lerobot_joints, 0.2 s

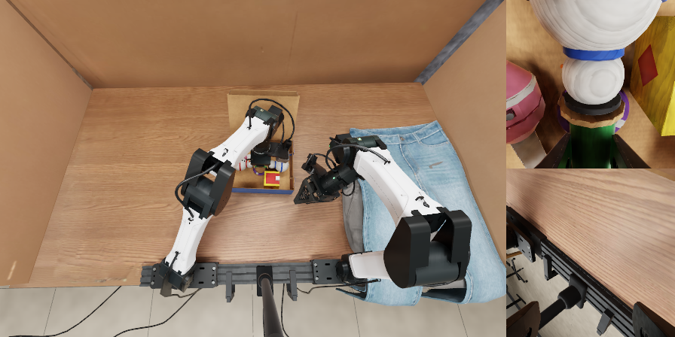R joints 7 92 63 -78 -42 -15, 200 -118 154, -29 64 -72, 13 -71 -69, 53. L joints -32 138 116 -72 3 61, 369 0 49, -10 0 -100, -99 6 9, 25. Camera 43 25 826, 36 0 -93, -3 -100 -1
{"right_j1.pos": 6.5, "right_j2.pos": 92.1, "right_j3.pos": 62.7, "right_j4.pos": -78.1, "right_j5.pos": -41.7, "right_j6.pos": -15.2, "right_grip.pos": 58, "left_j1.pos": -32.1, "left_j2.pos": 138.4, "left_j3.pos": 115.5, "left_j4.pos": -72.1, "left_j5.pos": 3.1, "left_j6.pos": 60.8, "left_grip.pos": 27}

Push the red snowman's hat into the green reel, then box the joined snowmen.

{"right_j1.pos": 6.5, "right_j2.pos": 92.1, "right_j3.pos": 62.7, "right_j4.pos": -78.1, "right_j5.pos": -41.7, "right_j6.pos": -15.2, "right_grip.pos": 59, "left_j1.pos": -32.0, "left_j2.pos": 138.0, "left_j3.pos": 113.2, "left_j4.pos": -70.6, "left_j5.pos": 3.2, "left_j6.pos": 60.7, "left_grip.pos": 15}
